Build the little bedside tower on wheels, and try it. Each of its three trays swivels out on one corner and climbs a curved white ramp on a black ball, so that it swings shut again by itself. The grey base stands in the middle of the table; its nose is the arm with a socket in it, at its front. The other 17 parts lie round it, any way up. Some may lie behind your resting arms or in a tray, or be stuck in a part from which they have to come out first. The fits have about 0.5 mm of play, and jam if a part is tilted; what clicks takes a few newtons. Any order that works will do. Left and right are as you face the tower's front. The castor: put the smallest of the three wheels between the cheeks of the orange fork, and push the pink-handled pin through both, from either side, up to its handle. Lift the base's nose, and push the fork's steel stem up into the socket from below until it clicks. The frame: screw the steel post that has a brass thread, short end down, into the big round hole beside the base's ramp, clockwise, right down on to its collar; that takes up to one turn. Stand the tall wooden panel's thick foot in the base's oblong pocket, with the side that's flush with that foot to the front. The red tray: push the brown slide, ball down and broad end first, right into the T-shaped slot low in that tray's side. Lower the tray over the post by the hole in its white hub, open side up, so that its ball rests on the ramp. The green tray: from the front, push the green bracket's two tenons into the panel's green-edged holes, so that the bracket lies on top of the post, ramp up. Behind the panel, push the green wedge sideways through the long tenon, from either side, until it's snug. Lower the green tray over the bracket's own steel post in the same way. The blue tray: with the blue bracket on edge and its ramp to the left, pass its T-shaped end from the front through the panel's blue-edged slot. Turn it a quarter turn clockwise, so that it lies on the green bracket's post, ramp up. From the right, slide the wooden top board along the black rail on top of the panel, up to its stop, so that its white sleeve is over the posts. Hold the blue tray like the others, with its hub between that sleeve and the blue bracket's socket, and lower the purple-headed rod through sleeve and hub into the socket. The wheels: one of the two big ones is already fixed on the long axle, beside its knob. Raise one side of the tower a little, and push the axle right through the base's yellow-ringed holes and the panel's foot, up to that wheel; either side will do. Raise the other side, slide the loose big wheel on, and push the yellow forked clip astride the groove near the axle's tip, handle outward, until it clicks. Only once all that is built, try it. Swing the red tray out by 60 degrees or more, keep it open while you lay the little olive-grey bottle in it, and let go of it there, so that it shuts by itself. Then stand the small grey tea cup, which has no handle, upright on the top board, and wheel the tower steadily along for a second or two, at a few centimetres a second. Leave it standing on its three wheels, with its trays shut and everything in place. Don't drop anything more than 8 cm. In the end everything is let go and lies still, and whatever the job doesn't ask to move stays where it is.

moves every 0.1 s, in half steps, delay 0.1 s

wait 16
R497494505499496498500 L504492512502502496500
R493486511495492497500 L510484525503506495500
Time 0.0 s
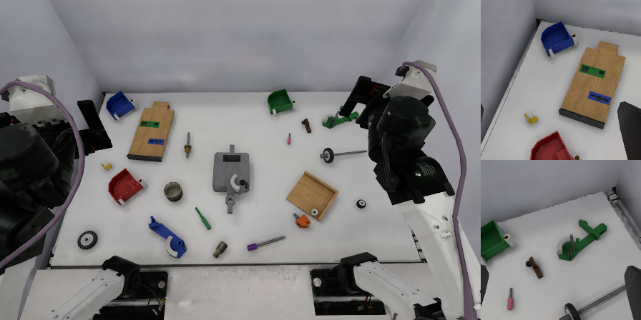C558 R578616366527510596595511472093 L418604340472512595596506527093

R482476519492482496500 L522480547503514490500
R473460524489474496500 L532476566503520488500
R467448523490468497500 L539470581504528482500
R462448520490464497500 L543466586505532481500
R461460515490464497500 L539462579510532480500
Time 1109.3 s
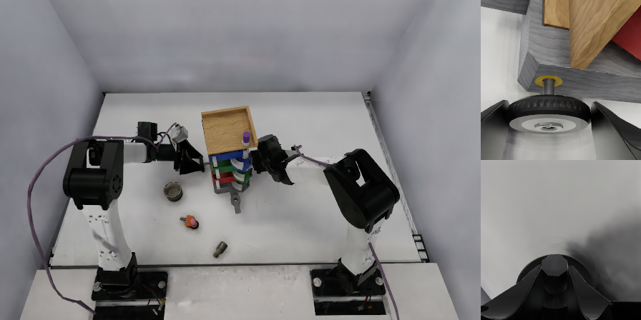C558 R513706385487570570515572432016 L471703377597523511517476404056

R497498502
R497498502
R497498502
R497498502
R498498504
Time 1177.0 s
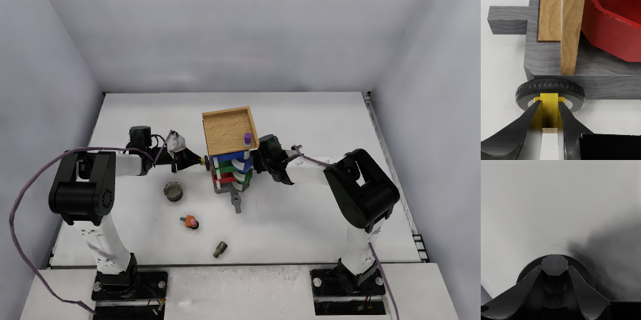C558 R513706386487569571515572432016 L469697375595522521520507402012

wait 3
L495506497499500498490
L492512493498500497490
L494512492
L494514492
L494514492
L494516492
L492516493
L491516492
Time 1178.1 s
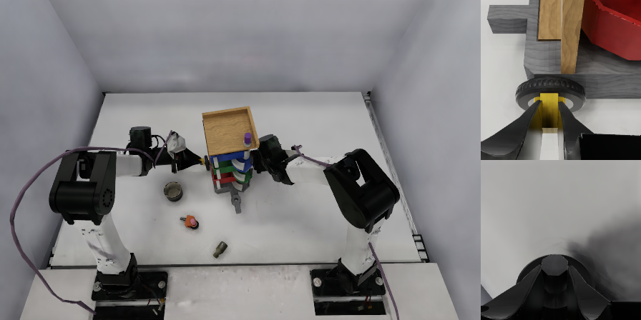C558 R513706386487569571515572432016 L469697375595522521520507402012

L491516492
L492514493
L494516492
L494514492
L494514492
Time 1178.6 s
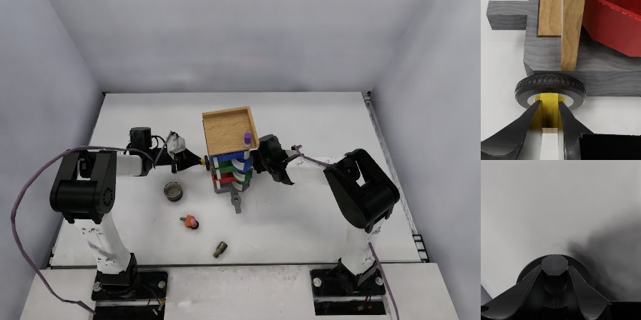C558 R513706386487569571515572432016 L469698375595521521520507402012

L498510497
L502504499500502500490
L502504499
L502504499
L500504500
L500504500
L500504500
L502504499
L502504499
L502504499
L500504500
L500504500
L500504500
L502504499
L500504500
L499506498497500500490
L497508500
L496512498492498499490
L496516498490498500490
L496520498487496503490
L495524497485496507490
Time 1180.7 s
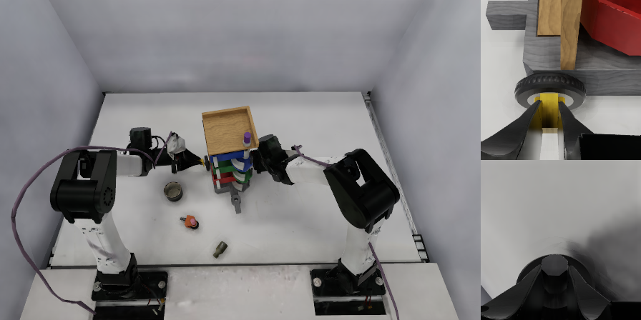C558 R513706386487570571515572432016 L469698375595521521520508402012

R498496501 L493528495486494508490
L494528492489494509490
L494532492491494507490
L493534491491494505490
L493534491488494501490
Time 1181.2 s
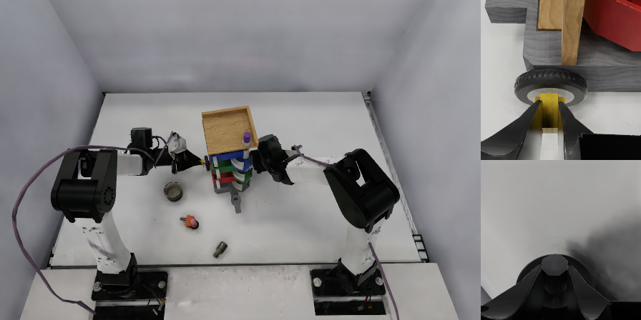C558 R513706386487570571515572432016 L469700375595524521520506402012

L493532491489494499490
L491526492487494500490
R498498501 L491526492484494500490
R498498501 L493528491485496504490
L493528491484496505490
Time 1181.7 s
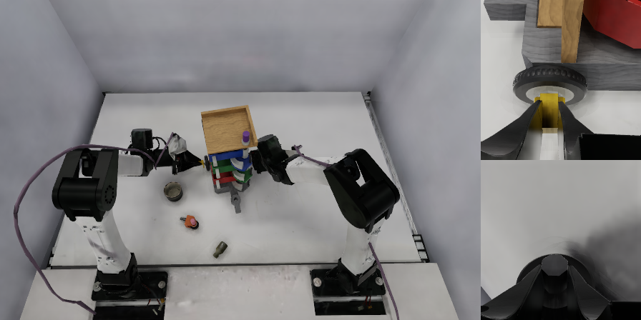C558 R513706386487570571515572432016 L469701375595523521521506402012

L493528491486496508490
L493528491488494507490
R498498501 L493528491489494506490
R498498501 L493528491488494504490
R498496501 L494522492491496502490
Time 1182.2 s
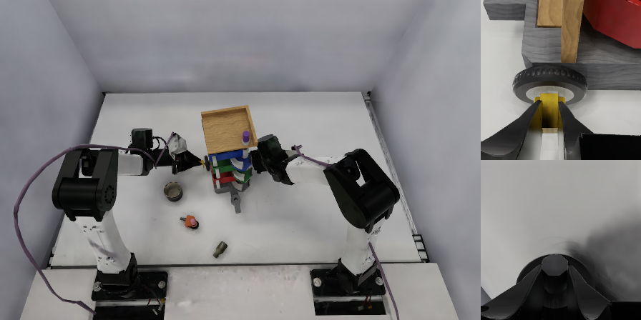C558 R513706386487570571515572432016 L469701376595524521520506402012

L495516494493496501490
R498496501 L496508495496498498490
L499502496499500498490
R498498501 L500496497500502497490
R500498503 L500490497503502495490
L500490497
L500492497
R498498501 L500492497
R498496501 L500492497
R498498501 L500492497
L500492497
R498498501 L500492497
R498496501 L500492497
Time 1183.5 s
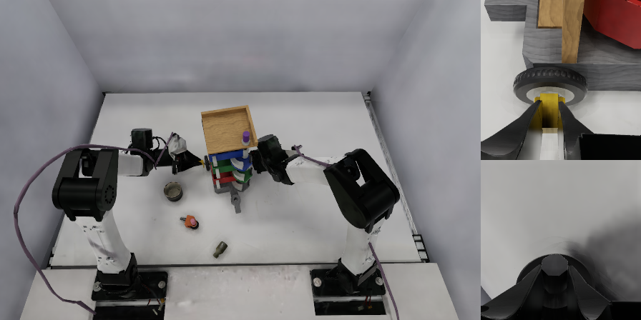C558 R513706386487570571515572432016 L469701376595523521520506402012

L500494497
L499494498
L499494498
L499494498
L499494498
L499496498
L500496500
